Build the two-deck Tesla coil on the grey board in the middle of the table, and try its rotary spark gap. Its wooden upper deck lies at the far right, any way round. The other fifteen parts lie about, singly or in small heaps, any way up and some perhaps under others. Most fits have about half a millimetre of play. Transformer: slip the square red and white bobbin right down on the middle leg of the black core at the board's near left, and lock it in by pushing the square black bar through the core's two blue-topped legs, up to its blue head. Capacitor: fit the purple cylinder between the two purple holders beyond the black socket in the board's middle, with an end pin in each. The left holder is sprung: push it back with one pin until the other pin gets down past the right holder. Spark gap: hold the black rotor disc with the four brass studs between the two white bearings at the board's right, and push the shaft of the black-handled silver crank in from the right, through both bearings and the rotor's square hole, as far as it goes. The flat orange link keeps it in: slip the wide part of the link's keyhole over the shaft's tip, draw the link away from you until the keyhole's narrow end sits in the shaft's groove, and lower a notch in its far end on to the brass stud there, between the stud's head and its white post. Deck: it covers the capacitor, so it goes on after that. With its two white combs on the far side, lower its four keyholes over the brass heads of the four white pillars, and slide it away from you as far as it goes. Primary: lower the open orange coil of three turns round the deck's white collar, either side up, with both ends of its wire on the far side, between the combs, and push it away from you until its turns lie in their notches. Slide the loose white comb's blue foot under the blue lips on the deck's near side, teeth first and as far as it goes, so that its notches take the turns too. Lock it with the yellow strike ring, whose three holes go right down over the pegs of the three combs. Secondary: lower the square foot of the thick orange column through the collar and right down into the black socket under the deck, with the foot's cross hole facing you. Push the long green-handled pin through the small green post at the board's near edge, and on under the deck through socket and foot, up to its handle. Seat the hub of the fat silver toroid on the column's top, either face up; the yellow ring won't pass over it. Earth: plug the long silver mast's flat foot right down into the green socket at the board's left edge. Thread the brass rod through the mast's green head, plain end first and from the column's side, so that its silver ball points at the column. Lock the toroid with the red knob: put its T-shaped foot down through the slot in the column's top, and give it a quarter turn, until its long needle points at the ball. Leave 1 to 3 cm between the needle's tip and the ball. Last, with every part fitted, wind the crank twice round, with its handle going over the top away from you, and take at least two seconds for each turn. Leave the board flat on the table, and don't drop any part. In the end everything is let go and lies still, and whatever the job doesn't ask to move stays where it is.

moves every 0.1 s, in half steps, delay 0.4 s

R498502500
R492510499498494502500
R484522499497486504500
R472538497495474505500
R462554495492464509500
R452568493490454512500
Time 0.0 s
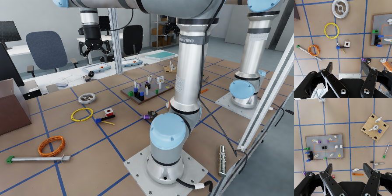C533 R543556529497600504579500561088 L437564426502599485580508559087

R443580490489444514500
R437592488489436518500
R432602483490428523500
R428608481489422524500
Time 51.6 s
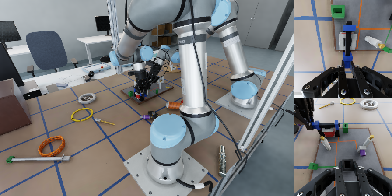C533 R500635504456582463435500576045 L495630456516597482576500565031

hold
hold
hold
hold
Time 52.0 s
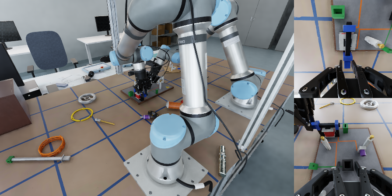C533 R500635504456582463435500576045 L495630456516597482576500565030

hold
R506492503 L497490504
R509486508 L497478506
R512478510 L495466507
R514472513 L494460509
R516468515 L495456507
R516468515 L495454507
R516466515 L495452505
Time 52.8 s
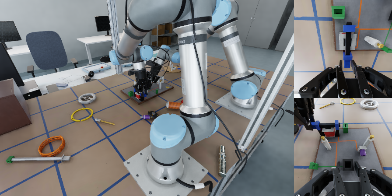C533 R500634504456582463435500576045 L495628456516597482576500565030

R516466515 L495450505
R516466515 L495450505
R516468515 L495450505
R512474510 L495462503
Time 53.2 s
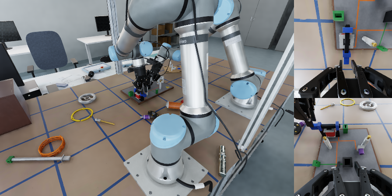C533 R502631506456582463435500576045 L494623457516597482576500565030

R509482508 L496474501
R505488505 L498486502
R504492503 L498494500
R502494502
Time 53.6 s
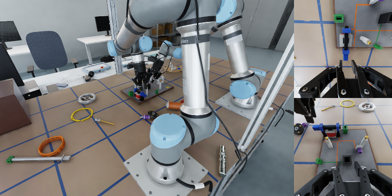C533 R504627508456582463435500576045 L494617458516597482576500565030

hold
hold
hold
hold
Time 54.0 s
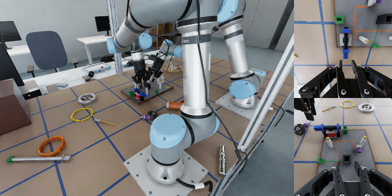C533 R505626508456582463435500576045 L494615458516597482576500565030

hold
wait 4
R505498505498504498500
R519488518498516491500
R540472538493532480500
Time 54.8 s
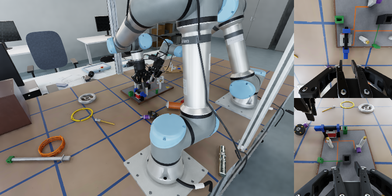C533 R505625508456582463435500576045 L493615458516597482576500565030

R567454557491552470500
R592440574489570461500
R611430581488582457500
R623424582488588457500
R624426576487588459500
R612436563490580466500
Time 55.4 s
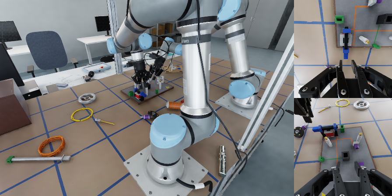C533 R510622513458585467448507585045 L493615458516597482576500565030

R589450547493562472500
R562468530495542483500
R538482517496524489500
R521492508497512493500
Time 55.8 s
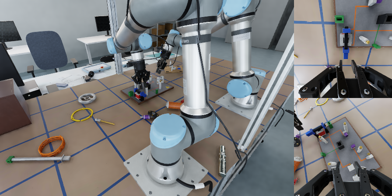C533 R524613523464590477483518597045 L493615458516597481576500565030

R511496504499506496500
R506498501
hold
hold
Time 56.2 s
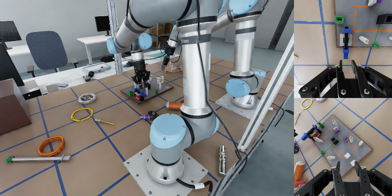C533 R531609527467592481501520598045 L493615458516597482576500565030

hold
R502500502500502500500
R509504506500508498500
R520508512499516496500
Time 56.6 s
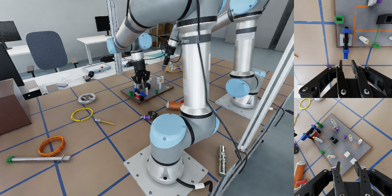C533 R532609527467593481502521598045 L493615458516597482576500565030

R537516519498526491500
R554522526497538485500
R569528535495550481500
R584532540494560477500
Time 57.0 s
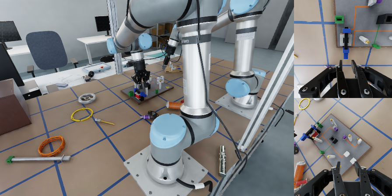C533 R532608527468593482504521598045 L493615458516597482576500565030

R600536545494572475500
R613538549495580473500
R625540549495590473500
R637542549497596471500
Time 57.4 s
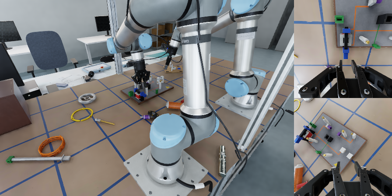C533 R539611531471595486522521595045 L493615458516597482576500565030

R646542547499602471500
R655542544501608470500
R659540541501612470500
R664538536505614472500
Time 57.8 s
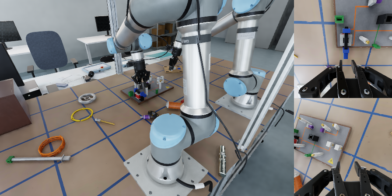C533 R553615537478597492555519581045 L493615458516597482576500565030

R665536530507616473500
R666534524509616475500
R663530518511614476500
R661528511513612476500
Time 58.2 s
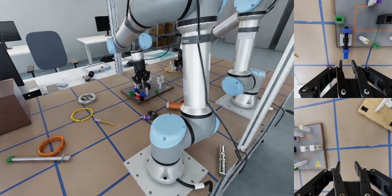C533 R571620543489599500587509548045 L493615458516597482576500565030

R653524506514606478500
R646522500516602481500
R637518497518596481500
R625516492517588483500
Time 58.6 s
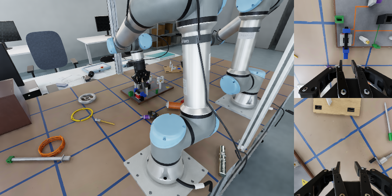C533 R591624546502600506600498502045 L493615458516597482576500565030

R614512490517580485500
R600510488517568487500
R584508487514558488500
R565508488512546492500
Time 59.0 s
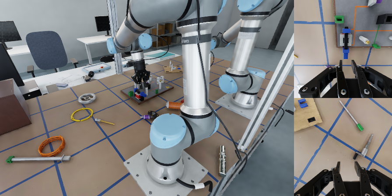C533 R609626546514599510591491460045 L493615458516597482576500565030

R547506490509532494500
R530504493507520497500
R517504495502512498500
R509504498502506498500
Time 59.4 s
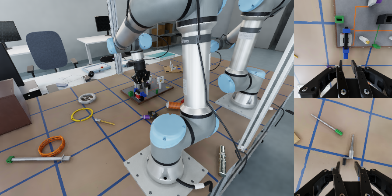C533 R620627545522597511576490436045 L493615458516597482576500565030

R505504497
R502504498
hold
hold
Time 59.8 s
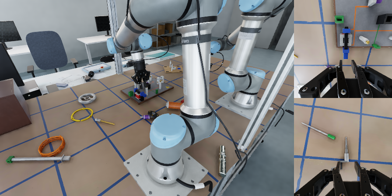C533 R624627544525596512570491429045 L493615458516597482576500565030

hold
hold
hold
hold
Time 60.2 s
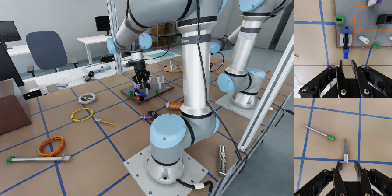C533 R624627544525596512569491428045 L493615458516597482576500565030

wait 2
L502502488506514499500
L504506478511530496500
L506508469516544493500
L507510463518552491500
L507510461520556491500
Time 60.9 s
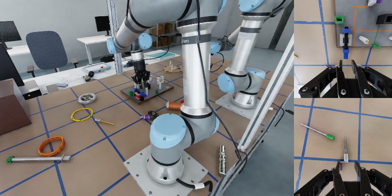C533 R624627544525596512569490429045 L494615458516597482576500565030

L508510459520558489500
L508510459520560489500
L508512459520560489500
L507512461520560489500
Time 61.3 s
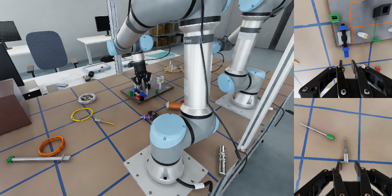C533 R624627544525596512569490429045 L494616454516598485587494549030

L507512461520560489500
L507510461520560489500
L507510461520560489500
L509510461522560490500
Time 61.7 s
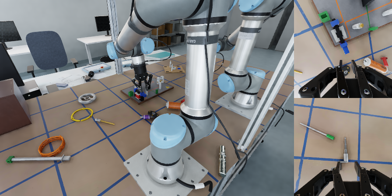C533 R624627544525596512569490429045 L495617449517598489596486526030

L509510463522560490500
L509510463522560490500
L509510463520560489500
L507510463520560489500
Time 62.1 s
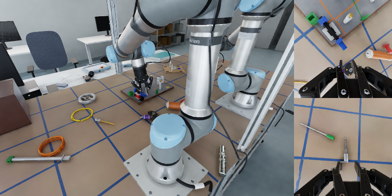C533 R624627544525596512569490429045 L496618444519598493598481500030

L507510463520562489500
L507510463520562489500
L509510463522562490500
L509510461522560490500
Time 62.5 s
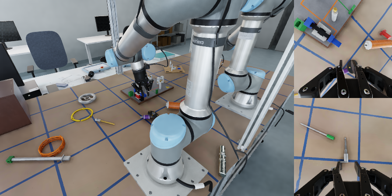C533 R624627544525596512569490429045 L498620440522597497594478473030

L509510461522560490500
L509512461520560489500
L510512459520560489500
L509512461520558489500
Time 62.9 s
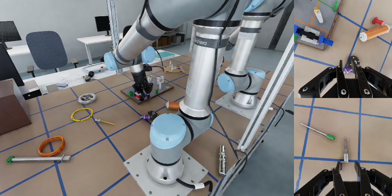C533 R624627544525596512569490429045 L499621435526597499582477448030

L509512463518556489500
L508510469516546493500
L507510471514542492500
L507510473513538494500
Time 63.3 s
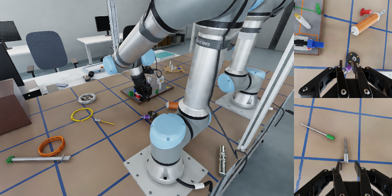C533 R624627544525596512569490429045 L500622431530595501566480427030

L507510475513536494500
L506508479511530494500
L506508481509528496500
L505508483509524496500
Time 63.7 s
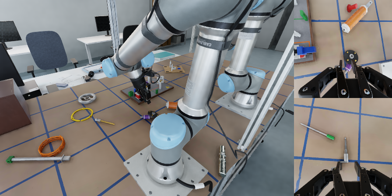C533 R624627544525596512569490429045 L501623427533594501549483415030

L505508485507524495500
L505508485507522495500
L504508487507520495500
L504508487507518497500
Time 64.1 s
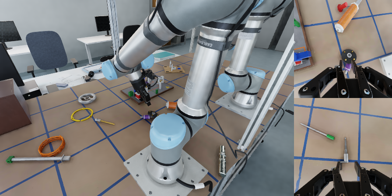C533 R624627544525596512569490429045 L502624424535594500537486408030

L504508491505514497500
L505510493502510498500
L505510495502506498500
L505510497
